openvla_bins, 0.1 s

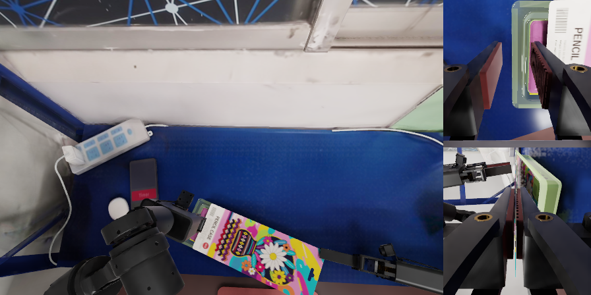R 236 240 638, -95 -17 25, 18 33 93, 1. L -76 165 692, 10 20 97, 92 36 -17, 27. Camera 771, -5 -30 -95

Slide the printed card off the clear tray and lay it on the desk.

128 128 128 128 128 128 0 128 128 129 128 127 128 78
